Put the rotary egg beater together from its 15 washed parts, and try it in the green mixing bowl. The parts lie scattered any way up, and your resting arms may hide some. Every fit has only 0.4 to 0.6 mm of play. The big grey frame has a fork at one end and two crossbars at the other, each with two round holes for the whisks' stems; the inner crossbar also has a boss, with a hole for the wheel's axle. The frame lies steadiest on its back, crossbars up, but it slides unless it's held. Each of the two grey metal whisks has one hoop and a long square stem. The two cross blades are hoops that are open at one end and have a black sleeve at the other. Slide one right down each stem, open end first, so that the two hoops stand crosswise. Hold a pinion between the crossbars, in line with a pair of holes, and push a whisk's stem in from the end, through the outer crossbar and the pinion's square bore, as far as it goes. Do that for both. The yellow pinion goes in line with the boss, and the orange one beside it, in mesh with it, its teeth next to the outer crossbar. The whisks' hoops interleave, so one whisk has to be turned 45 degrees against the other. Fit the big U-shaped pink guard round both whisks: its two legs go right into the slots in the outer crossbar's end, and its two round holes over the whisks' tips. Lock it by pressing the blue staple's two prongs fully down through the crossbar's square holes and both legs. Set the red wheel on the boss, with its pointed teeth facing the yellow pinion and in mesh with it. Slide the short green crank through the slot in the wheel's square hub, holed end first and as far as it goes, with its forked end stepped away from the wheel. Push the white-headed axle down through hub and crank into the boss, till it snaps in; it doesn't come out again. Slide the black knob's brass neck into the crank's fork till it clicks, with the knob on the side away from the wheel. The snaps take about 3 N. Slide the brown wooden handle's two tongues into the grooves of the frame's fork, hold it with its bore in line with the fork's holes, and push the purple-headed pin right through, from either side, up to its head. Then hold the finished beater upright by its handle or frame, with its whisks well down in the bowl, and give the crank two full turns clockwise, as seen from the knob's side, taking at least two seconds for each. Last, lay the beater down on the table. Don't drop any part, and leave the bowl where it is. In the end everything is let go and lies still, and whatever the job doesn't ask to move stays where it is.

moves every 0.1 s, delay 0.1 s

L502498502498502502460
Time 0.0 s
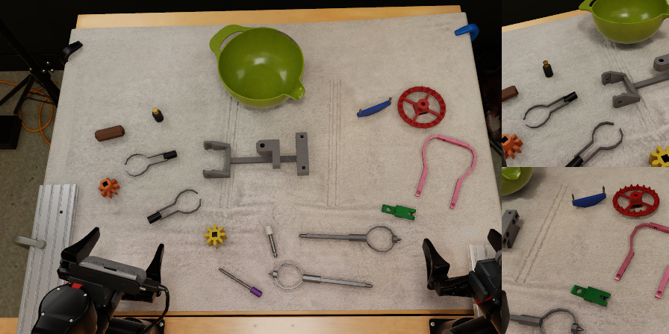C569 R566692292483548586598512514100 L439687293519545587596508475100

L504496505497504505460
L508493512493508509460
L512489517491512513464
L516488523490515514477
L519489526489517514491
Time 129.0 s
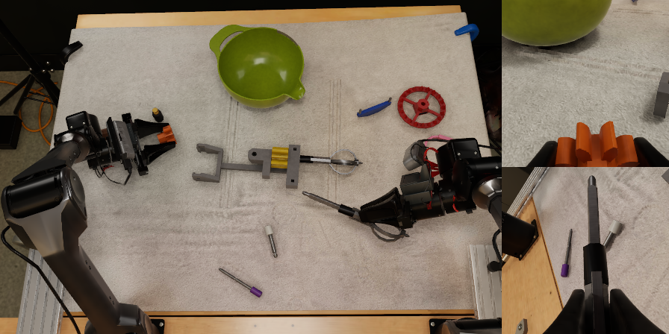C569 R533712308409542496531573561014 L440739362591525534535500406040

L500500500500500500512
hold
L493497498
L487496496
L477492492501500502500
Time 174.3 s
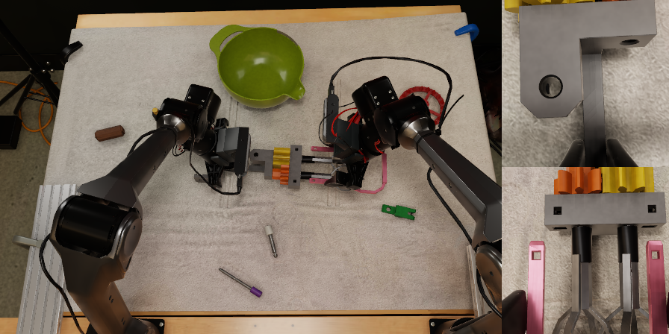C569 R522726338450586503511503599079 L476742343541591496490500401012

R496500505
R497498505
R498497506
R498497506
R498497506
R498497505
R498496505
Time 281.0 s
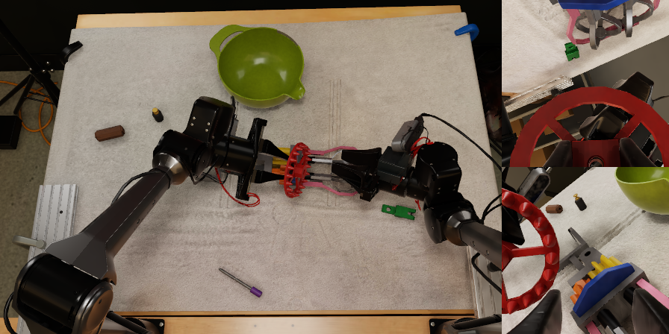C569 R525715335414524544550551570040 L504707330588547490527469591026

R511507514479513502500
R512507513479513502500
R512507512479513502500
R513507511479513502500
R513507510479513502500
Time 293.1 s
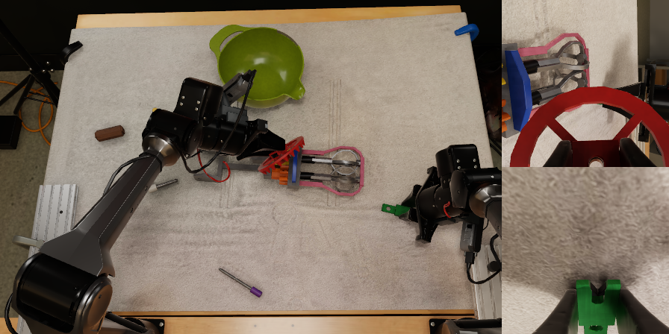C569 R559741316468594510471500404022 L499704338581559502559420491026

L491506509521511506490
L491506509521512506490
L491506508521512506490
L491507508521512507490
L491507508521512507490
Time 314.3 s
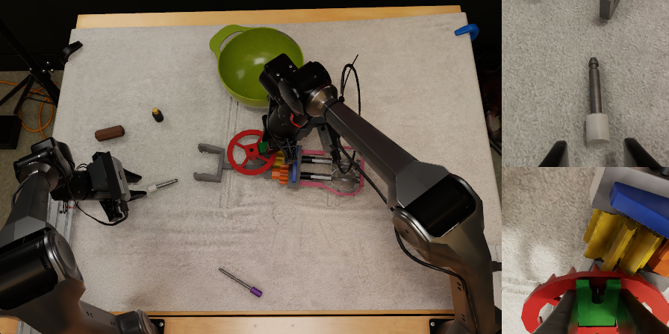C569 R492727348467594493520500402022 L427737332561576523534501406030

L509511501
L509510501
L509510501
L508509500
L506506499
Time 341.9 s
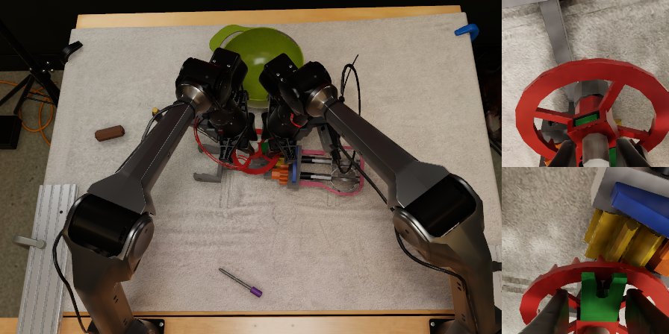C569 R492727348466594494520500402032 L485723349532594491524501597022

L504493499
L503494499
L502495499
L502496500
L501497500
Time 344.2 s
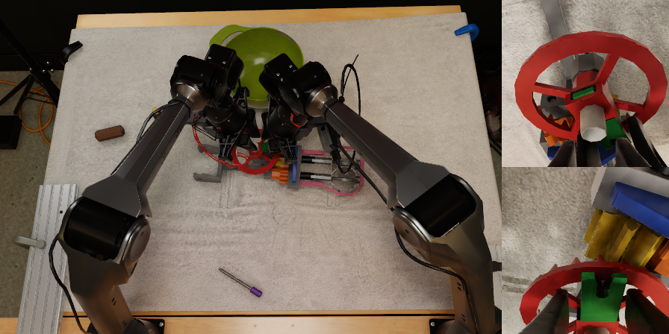C569 R492727348466594494520500402032 L487719349539591491525499597022

L498503500
L499502500
hold
hold
hold
L499500500499500500479
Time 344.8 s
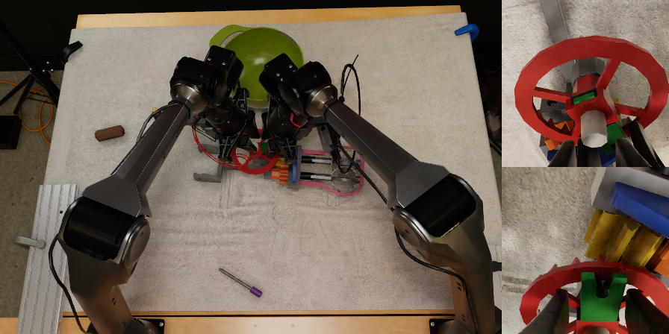C569 R492727348466594494520500402032 L487720349539591491525499597022

L500500500499500500479
L500500500500500500492
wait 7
L499503500500500501500
L499505500
L498508499499500502500
L496510499499500503500
L497509499499500503500
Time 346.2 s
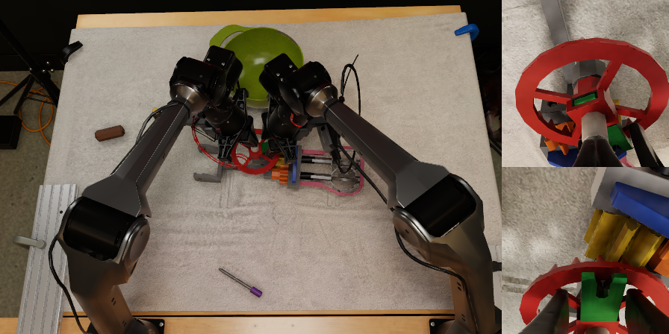C569 R492727348466594494520500402032 L486720349539591491525499597000

L496512499499500504500
L495514499498500504500
L495513499498500504500
L495513499498500504500
L494515498498500505500
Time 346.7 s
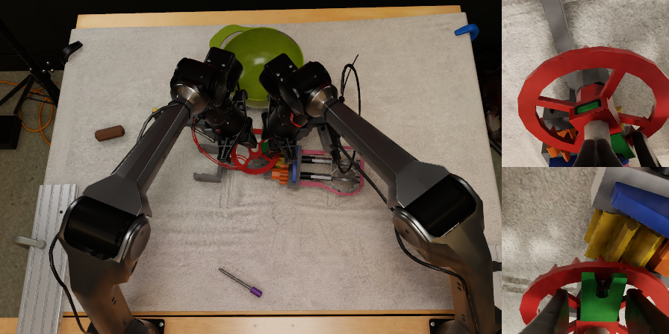C569 R492727348466594494520500402032 L486721349538592490524500597000

L494515498498500504500
L494517497498500505500
L493520496497500505500
L493519496497500505500
L493519496497500505500
L493519496497500505500
L493519496497500505500
L493519496497500505500
L493519496497500505500
L493519496497500505500
L493519496497500505500
L493519496497500505500
R501495501 L494511496497500505537
R503491501 L494504497498500505537
R506480501 L488500501500502508527
R509471503 L484493505502504509507
R514465504503498501500 L474496512505507513500
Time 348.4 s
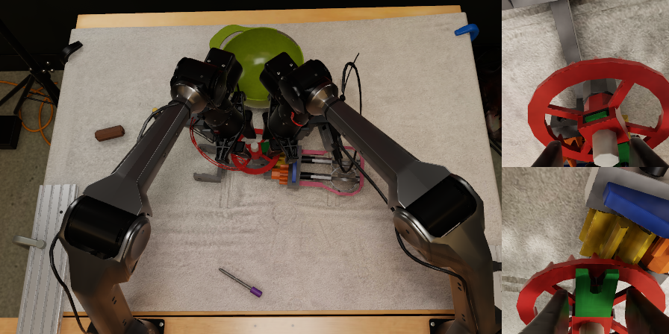C569 R493725348467594492520499402032 L484721348534594489525502597036

R518465503505496502500 L466502515507509517500
R524472502508493502500 L460509518508510520500
R527478500511490502500 L458511519508511521500
R531486498512488501500 L458511520509511521500
R532489500514487501500 L458510520509511521500
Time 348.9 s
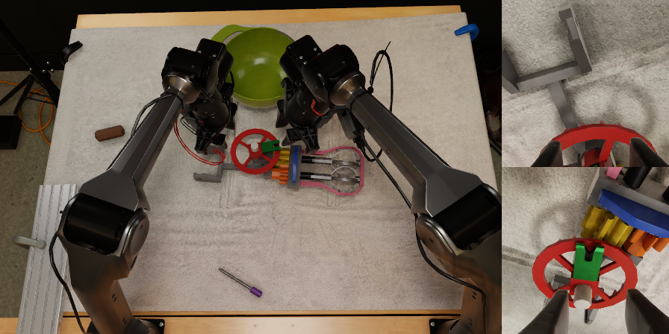C569 R501712347465594497528508404032 L471721354513599497538498593036

R533490501515486500500 L458510520509511521500
R533489502516486499500 L458512520509511521500
R533488502516486499500 L458513520509511521500
R533488501517486498500 L458512520509511521500
R533489501516487498500 L458510520509511521500
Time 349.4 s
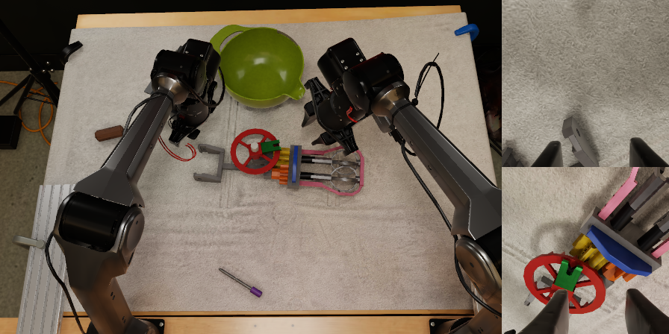C569 R514708346464593507546525415032 L456725361488599510552498585036

R530490502515488497500 L462508519508510519500
R523492503512491497500 L471505515507507515500
R519494502510493497500 L476502513507506513500
R516495502508494498500 L479501511506505511500
R514496502507495498500 L481500510505505510500
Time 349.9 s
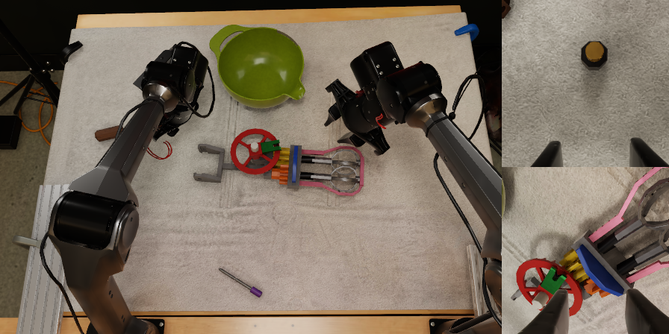C569 R524704345464592516558536427032 L443729367470593521562502579036

R512496503507496498500 L483499509505504509500
R510497503506497498500 L485498507504503508500
R508498503505498498500 L489497505504502506500
R508498504504498498500 L490497505503502505500
R508498503504498498500 L490497505503502505500
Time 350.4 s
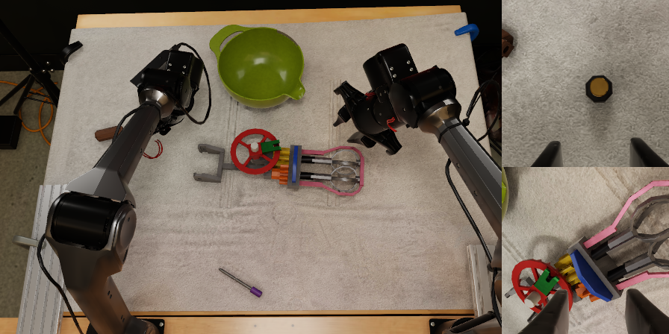C569 R527703344464591520563539433032 L439730369464590526566504575036

R509498503504498498500 L488498506504502506500
R508498503504498499500 L489498505504501506500
R506499503503499499500 L492498504503501505500
R504499503 L494497503502500504500
R503500503 L496496502502500503500
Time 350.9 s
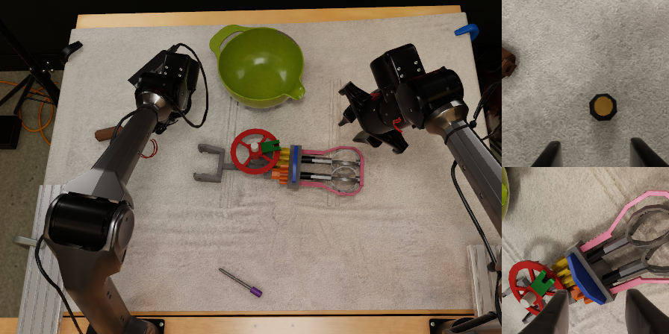C569 R530702344464591521565540436032 L436730371462587529568505573036

R502500503 L496497501
R502500503 L497497501
R502500503 L497497501
R501499502 L497497501
R501500501 L498498501
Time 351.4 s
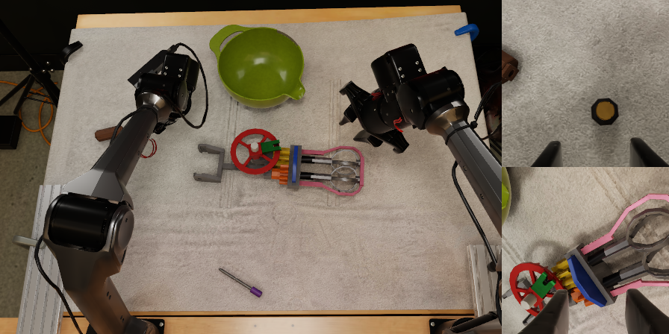C569 R530702345465591522565541436032 L436730371460586530568505573036

hold
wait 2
L497507506500499498500
L495512510501499497500
L494515513501499496500
L497515511500499496500
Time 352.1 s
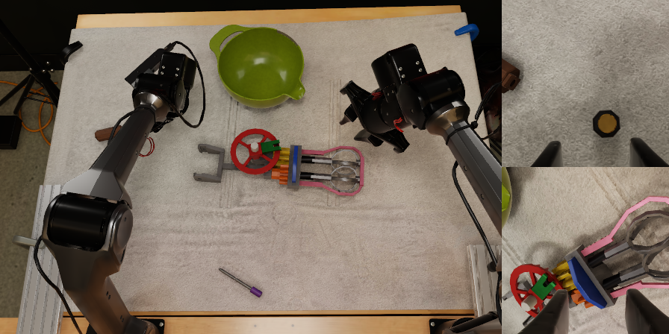C569 R530702345465591523565541436032 L434730373460586532567504574036

L499515509499500497500
L500514508
L500513508
L500513507
L500512507
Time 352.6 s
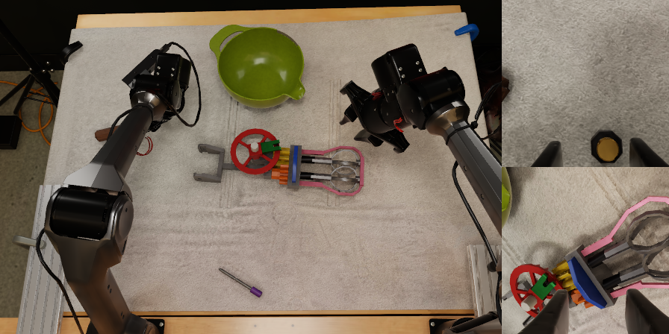C569 R530702345465591523565541436032 L432734375460586531566503575036

L500512507
L499512506
L501510505
L502508504
L503506503
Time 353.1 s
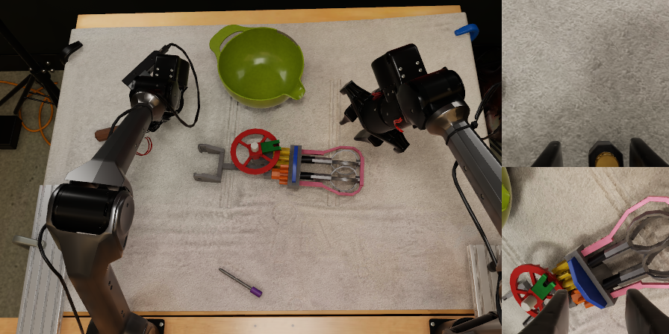C569 R530702345465591523565541436032 L431737376460586531566503575036

L503506503
L503506503
L503506503
L502504502
L501502501
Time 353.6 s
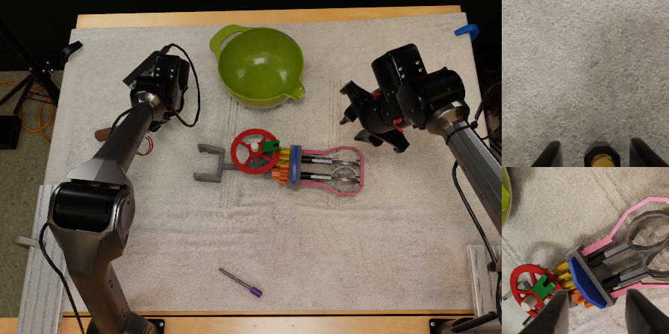C569 R530702345465591523565541436032 L431738377461587531566503575036

hold
hold
hold
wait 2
L500500500500500499463
L500500500501500499463
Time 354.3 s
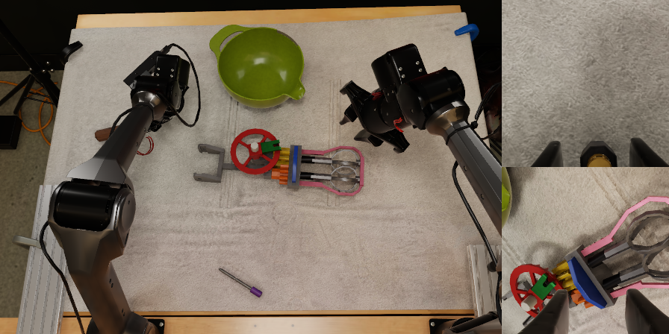C569 R530702345465591523565541436032 L431739377462587531567502575029

L500500500501500500478
L500500500500500500483
L500500498499500500483
L500500498499500500483
hold
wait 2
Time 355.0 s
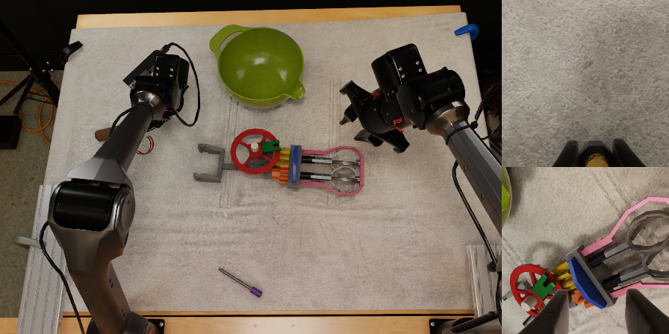C569 R530702345465591523565541436032 L431738377463587532567501575018

hold
hold
hold
hold
R499500499502499500512 L500493500
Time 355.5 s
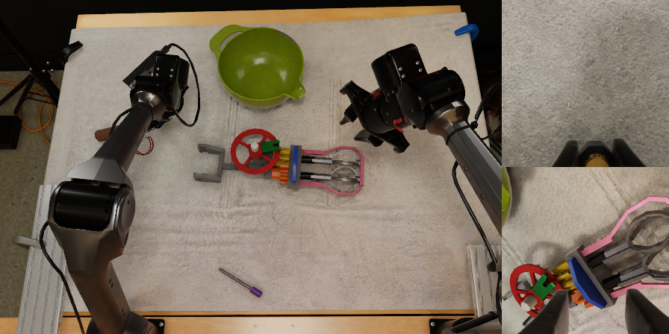C569 R530702345465591523565541436032 L431739377463587531567502575018

R498499497503498501512 L500486500
R497499494505495501506 L501473500
R496499492507494502500 L502460500501500499490
R494499489509491503500 L510459496501503494490
R492499487510490503500 L518464490500505490490
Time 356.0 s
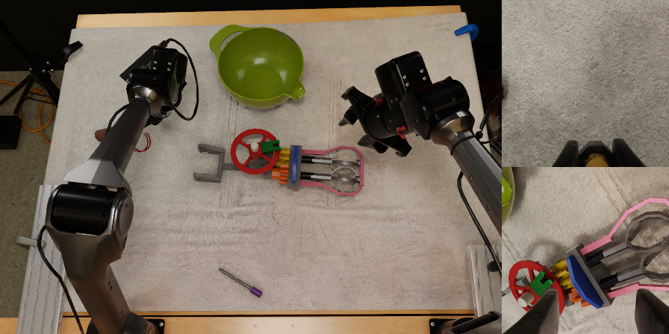C569 R531702343464589527567545441043 L431732376463588530567503574018

R490498485511489504500 L527476483499508485490
R489498485512488504500 L534484479497511481490
R489498484512488505500 L538489475496512479490
R489497484512488505500 L540492472496513478490
R489497484512488505500 L540493471495512478490
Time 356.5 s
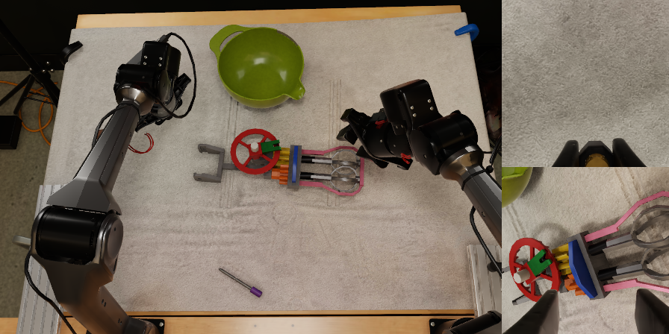C569 R529702337457583535573555458043 L442723369487595529573489568018

R488497485512487505500 L541492471495512478490
R488497485512487504500 L541491472495512479490
R489497484512487504500 L540490472495513479490
R489497484512487505500 L540490471495513479490
R489497483512487505500 L540490471495513478490
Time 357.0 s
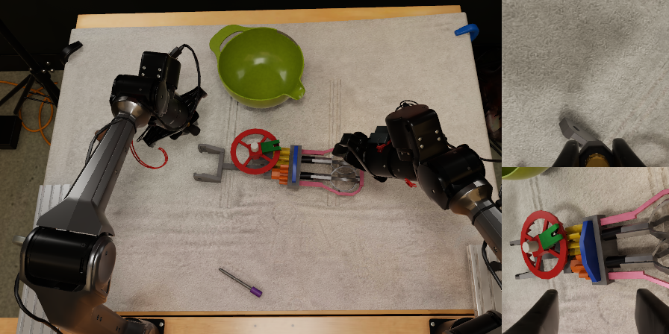C569 R527702331449575541575563479043 L456720358519596522576471558018

R489496483512487505500 L540490470495512478490
R489496483512487504500 L540490470494512478490
R489496484512487504500 L540490470494512478490
R489496484512487504500 L539489470494512478490
R489497483512487505500 L539489470494513479490
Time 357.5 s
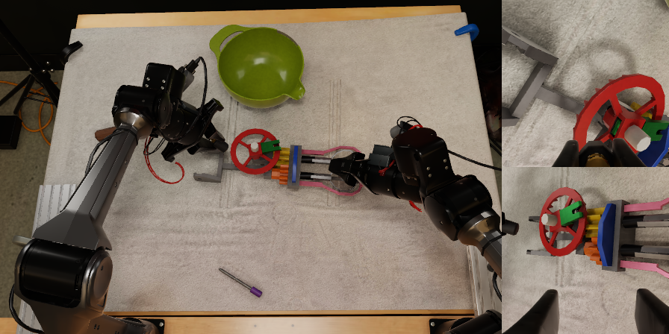C569 R524702325440566545574567501043 L471716347549587509573454550018

R489496483512487505500 L539488470493513479490
R489496483512487505500 L539488469493512478490
R490496482512487504500 L539488469493512478490
R490496482512487504500 L538488469492512478490
R490496482512487504500 L539487471493512478490
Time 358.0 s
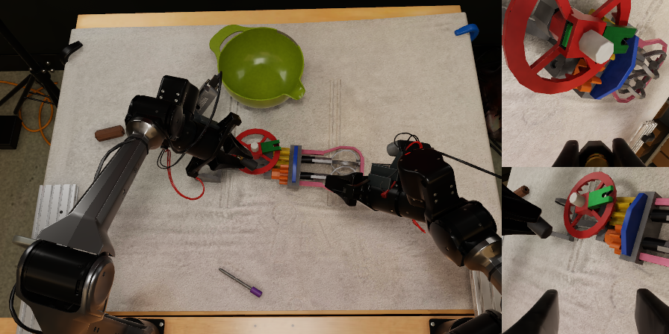C569 R522702319430556545570568523043 L485712335572569491564439547018

R490496482512487504500 L538488472493512478490
R490496484511488504500 L535491474493511480490
R492496487509490504500 L526495480494508485490
R493496489507492503500 L522496483494506488490
R494496491505493503500 L519497485495505489490
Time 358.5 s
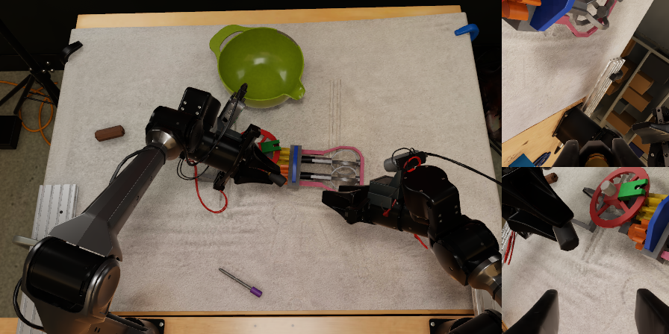C569 R520702314423547543563566541043 L498707326584548476553428544018

R494497492504494502500 L517498486495505490490
R494497492504494502500 L515498488496505491490
R495497493503495502500 L512499490496504493490
R495497494502495502500 L509500492497503495490
R495498495502495502500 L508500492497503495490
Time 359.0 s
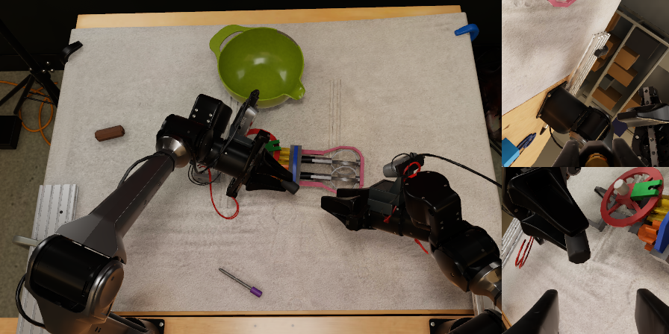C569 R519701312421544542561565546043 L503705322588537469548425545018

R495498494502495502500 L508501492497503495490
R496498494502496501500 L509500491497504495490
R496498494502496501500 L509500491496504495490
R496498495502496501500 L507501493497503496490
R496499496501497501500 L505501495498502497490
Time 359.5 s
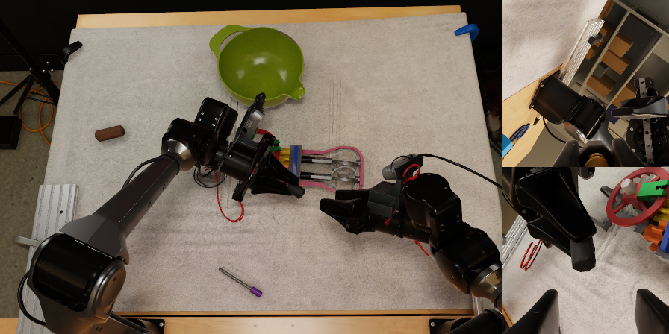C569 R518701311419543541559564549043 L505704319588532466545424546018

R496498496500497501500 L503502497
R497498497500497501500 L502502497
R497498498 L502502497
R498498499 L502502497
L502502497
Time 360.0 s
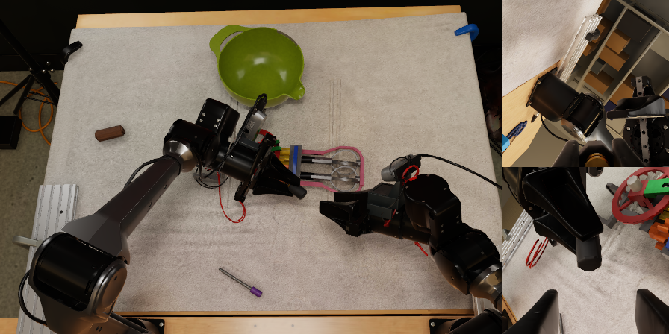C569 R518701310418542539557564551043 L506704319589530465544423546018

L501502498
hold
hold
hold
hold
hold
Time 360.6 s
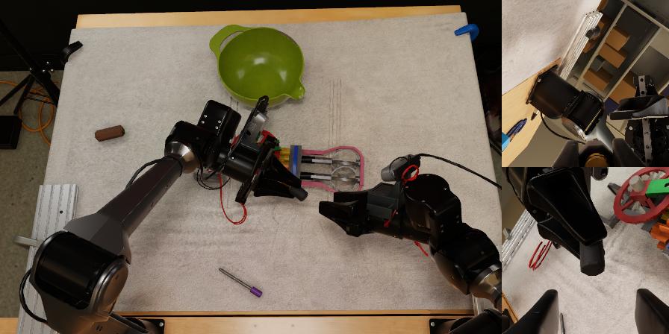C569 R517701310418542539557564552043 L506705318589529464544423546018

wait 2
R492504503
R484507507
R480508509
R482507511
R485505511
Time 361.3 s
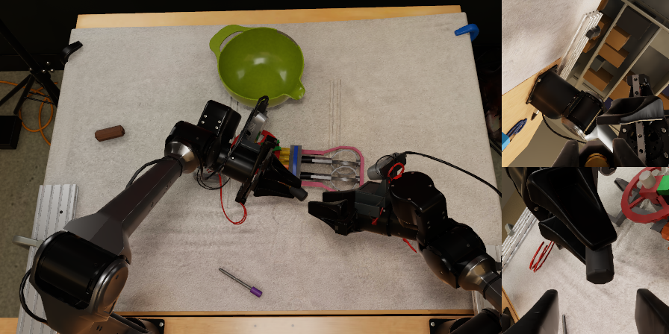C569 R512703311417542536555564553043 L506705318589529464544423546018

R491503508
R493502507500503501500
R495502507
R494503507
R494503507
